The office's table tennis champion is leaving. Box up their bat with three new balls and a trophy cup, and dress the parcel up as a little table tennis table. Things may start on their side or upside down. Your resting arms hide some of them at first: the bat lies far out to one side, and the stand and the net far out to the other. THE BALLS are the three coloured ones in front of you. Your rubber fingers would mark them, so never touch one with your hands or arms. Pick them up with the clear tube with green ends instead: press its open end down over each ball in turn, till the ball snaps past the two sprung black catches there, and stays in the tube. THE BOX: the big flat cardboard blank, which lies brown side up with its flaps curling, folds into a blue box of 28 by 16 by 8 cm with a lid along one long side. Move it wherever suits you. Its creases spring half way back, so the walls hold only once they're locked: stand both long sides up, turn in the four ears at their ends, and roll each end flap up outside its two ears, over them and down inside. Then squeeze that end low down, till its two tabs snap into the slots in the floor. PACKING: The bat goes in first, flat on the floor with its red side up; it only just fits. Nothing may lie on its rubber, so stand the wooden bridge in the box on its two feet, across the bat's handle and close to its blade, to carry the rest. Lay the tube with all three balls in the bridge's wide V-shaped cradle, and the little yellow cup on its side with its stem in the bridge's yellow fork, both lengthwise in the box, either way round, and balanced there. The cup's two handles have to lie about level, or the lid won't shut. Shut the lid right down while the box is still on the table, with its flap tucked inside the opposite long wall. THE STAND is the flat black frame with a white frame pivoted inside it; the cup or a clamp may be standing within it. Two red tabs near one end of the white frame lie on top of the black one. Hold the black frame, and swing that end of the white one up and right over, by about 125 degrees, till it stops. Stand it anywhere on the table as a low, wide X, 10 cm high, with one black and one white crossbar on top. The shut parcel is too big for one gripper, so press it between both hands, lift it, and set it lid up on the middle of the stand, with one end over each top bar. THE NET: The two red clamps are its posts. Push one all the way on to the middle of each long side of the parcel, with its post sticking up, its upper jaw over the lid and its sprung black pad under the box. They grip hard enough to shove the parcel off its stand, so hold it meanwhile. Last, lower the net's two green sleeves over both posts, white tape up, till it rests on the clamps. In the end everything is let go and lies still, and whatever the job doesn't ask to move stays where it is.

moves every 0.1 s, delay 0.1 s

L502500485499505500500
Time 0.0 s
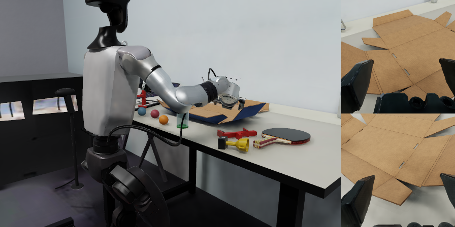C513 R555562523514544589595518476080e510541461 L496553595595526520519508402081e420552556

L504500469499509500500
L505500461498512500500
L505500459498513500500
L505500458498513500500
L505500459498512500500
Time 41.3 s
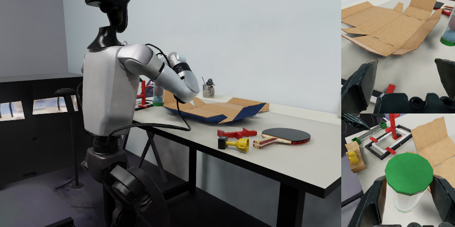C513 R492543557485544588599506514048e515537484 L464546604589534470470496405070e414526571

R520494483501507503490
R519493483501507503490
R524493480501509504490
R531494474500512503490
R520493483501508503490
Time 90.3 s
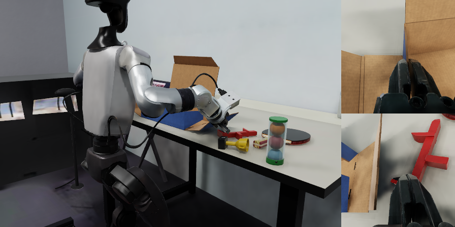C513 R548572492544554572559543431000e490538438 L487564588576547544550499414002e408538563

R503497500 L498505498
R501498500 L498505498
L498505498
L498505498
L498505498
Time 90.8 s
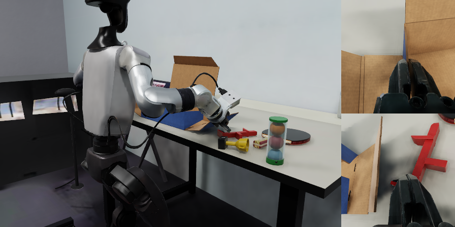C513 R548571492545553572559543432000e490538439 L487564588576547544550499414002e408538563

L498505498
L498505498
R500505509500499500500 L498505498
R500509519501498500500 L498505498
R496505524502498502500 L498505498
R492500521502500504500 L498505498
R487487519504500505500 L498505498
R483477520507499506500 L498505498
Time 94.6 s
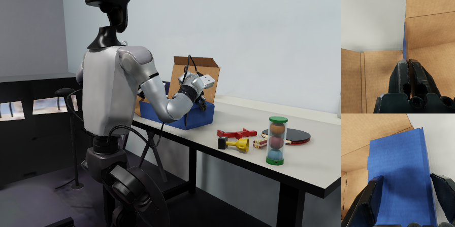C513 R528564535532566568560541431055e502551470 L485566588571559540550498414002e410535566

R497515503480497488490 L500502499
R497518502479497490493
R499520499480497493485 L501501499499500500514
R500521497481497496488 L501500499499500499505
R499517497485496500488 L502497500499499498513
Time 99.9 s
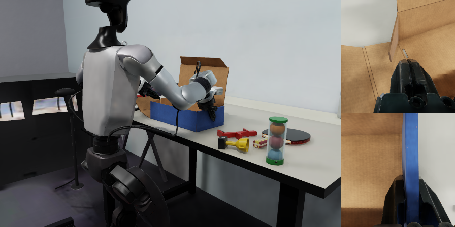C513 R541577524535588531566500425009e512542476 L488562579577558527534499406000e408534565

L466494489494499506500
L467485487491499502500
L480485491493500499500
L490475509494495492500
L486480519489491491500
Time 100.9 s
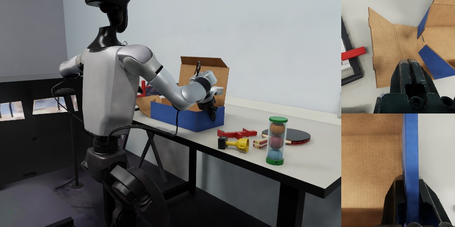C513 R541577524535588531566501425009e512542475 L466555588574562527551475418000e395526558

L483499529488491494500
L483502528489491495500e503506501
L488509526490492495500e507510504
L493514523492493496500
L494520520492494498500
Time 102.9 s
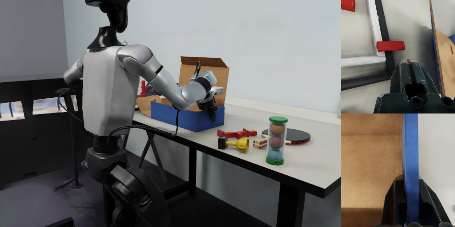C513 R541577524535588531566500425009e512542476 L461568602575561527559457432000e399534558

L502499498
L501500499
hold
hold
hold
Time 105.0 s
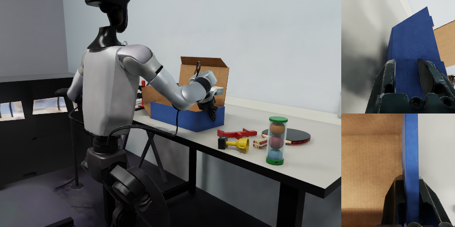C513 R541577524535588531566500425009e512542476 L478559585596521520526408470036e406551548

L510507489491506494525
L511510492494510499518
L514512492496512502524
L514514491495513502516e517502514
L518509491498512505500e521502515
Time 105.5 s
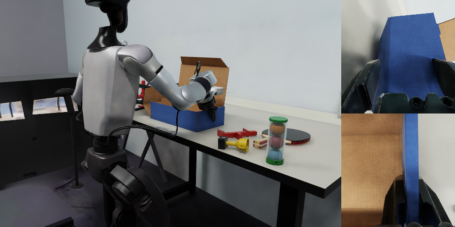C513 R541577524535588531566500425009e512542476 L482561584598519508520405475070e411553549

L522505492501512508496
L521500490508509513491
L520497486512508517492
L519494482515506517495
L522492482516505516500e521503505
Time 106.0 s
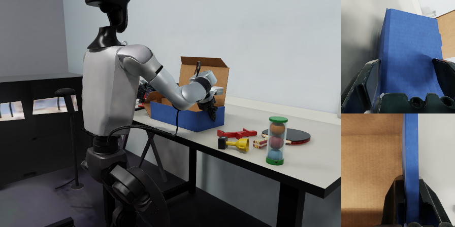C513 R541577524535588531566500425009e512542476 L490562582593538502536414462062e419553554

L522494481517504514500e524505502
L521496481517504514500
L518499483518503516500
L519500484518502516500
L515502487518502516500
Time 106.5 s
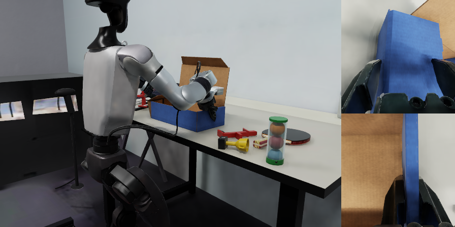C513 R542577524535588531566500424009e512542476 L497561577581557513553437443061e427553556

L510504490518503516500
L506506493517503516492
L505508495517503517492
L504511496517503518490
L503513497516503519494
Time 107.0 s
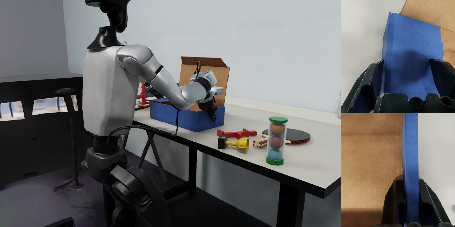C513 R541577524535588531566500425009e512542476 L500563576566570527563468430052e434551559

L501516499512503519484
L499518502509503519487
L499516501504503516487
L498513500500503513493
L498510499498503511491
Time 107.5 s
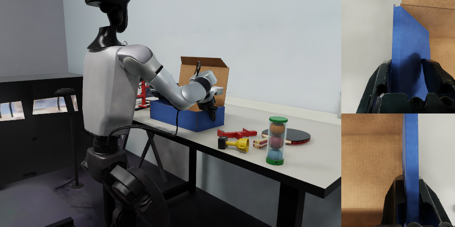C513 R541577524535588531566500425009e512542476 L499569577548581533567491426031e441548561

L498510499498503511494
L498509499498502510491
L497508500498502509493
L497507500498502508491
L498505501499502507494
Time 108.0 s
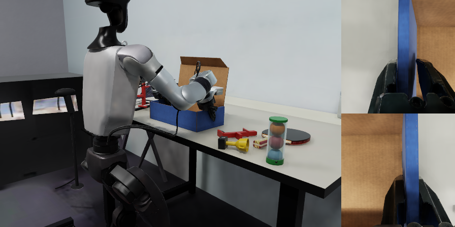C513 R541577524535588531567500425009e512542476 L498573577537588530567497426020e444547562

L499502502500502505489
L499500501501501503491
L498499501501501502484
L498499500501501502487
L499499499501501501491
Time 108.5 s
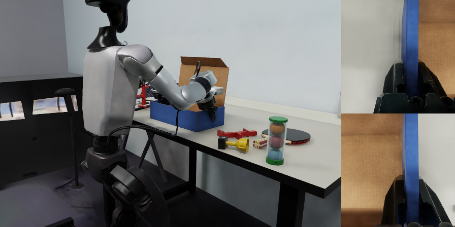C513 R541577524535588531566500425009e512542476 L497574578535589529566498425009e445547562

L500499499500500501492
L500499499500500501492
hold
hold
hold
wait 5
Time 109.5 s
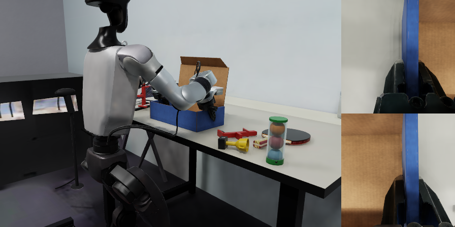C513 R541577524535588531566500425010e512542476 L497574578535589529566499425009e445547562

hold
R500500500499500500517 L500500500
R500500500499500500517
R500500500499500500514
hold
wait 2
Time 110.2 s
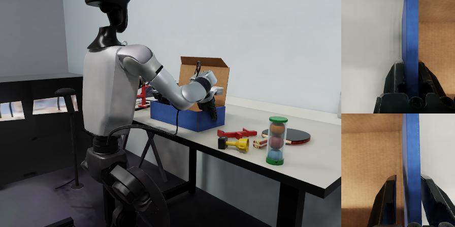C513 R541577524534589531566501425025e512542476 L497574578535589529566499425009e445547562

hold
R500494500502499498515
R500488501504499495515
R501473501510500490509
R503462500513501486500
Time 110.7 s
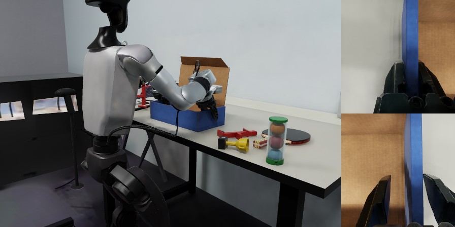C513 R541572525540584537567500426039e512542473 L497574578535589529566499425009e445547562

R503454500515501483500
R503453501516501482500e501496481
R504466488513501487500e498495472 L500500503500503500492
R506478476509502491500 L501500507500507500492
R509494468505502497500 L502500509500509500492
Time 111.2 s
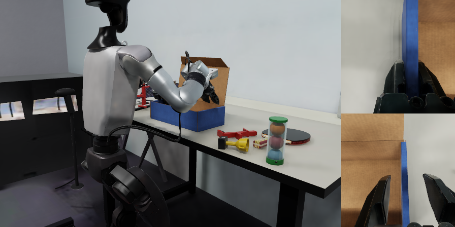C513 R542559521554568550567502425039e510542464 L498574579536589527562499422009e445545563

R514500464502503499500 L502500510500509500492e495487513
R518506460500503500500 L501500510500509500492e495487512
R520507460499503500500 L501500510501509500492
R522508459498503501500 L502500509501510500492
R524509458497503501500e491486473 L501500511501510500492
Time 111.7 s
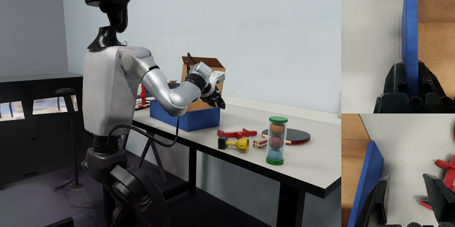C513 R547562508552569550566505425039e505540453 L499574583540589522551498414009e444540567

R525510457497503501510e492482473 L500500512501509501492
R526508458497503500510 L500499512501508501492
R527507461498503500506 L500499512501508501492e495481512
R528506459496503501500 L500500510501507500492e494482511
R528507458495503501500 L501500507501505500492
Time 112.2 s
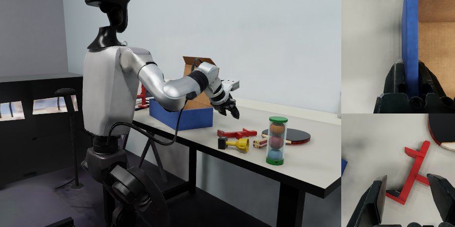C513 R556566492550573547564505424049e503533444 L499574587542589516540498408009e444535570

R527507457494502501500 L502500504501504500492
R525509457493501503500 L501500503
R525508456492501503500 L500499502
R524508455492501504500
R520507458491500504500 L499499501500500500514
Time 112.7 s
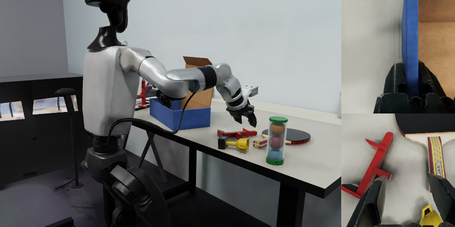C513 R565569476545578543564504424049e506525443 L499574588543589515536499407009e443532572

R516506460490500505500 Le497494503
R509505471492501503500 L500499501500500499526e497494503
R504504479494502502500 L503496501500500498517
R501501487496501500500 L505495500500500497509
R501499490497501499500 L503496500
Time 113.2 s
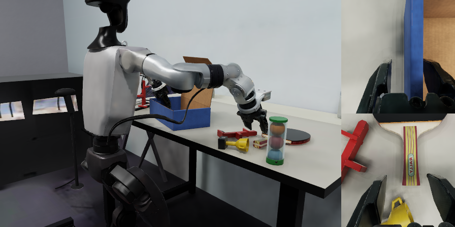C513 R569571468541583538565503424049e509522445 L498575588541590516536499407036e442531572

R502498491497501499500 L503497500
R503497492 L502498501
R503497494
R501499495 L500486501503500494500
R500500497 L500474501505500488500
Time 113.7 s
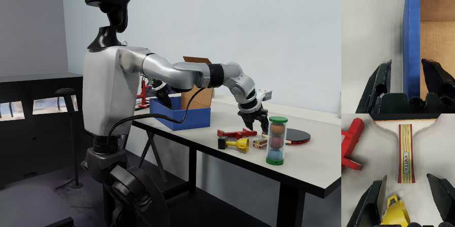C513 R569571466542583536564501424049e509521444 L499573588544588516536499407036e440531573

L502464500506500483500
L504465499506500483500
L504469499505500485500
L502480500503500491500
L501484501503499493500
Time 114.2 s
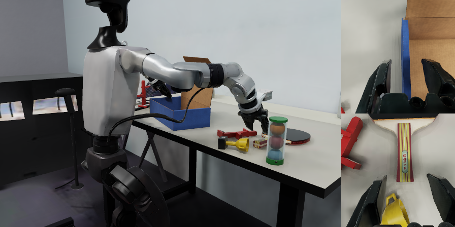C513 R569571466542583536564501423049e509521444 L500560588562575522535499406036e433531573

L499487501502499494500
L499487502502499493500
L499489502502499494500
L499490502502499495500
L499491502502499496500
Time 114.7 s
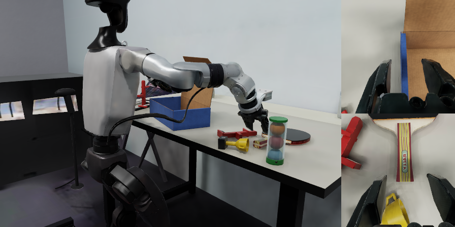C513 R569571466542583536564501423049e509521444 L500555588568569525535499406036e431531573

L498492502501499496500
L498493502501499496500
L498495502501499497500e498506498
L499498502e500506498
L498500502
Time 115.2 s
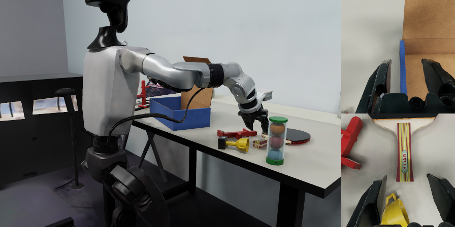C513 R569571466542583536564501423049e509521444 L501551588572565525535498406036e429532573

L497502503
L497503502
L498503502
L498502502
hold
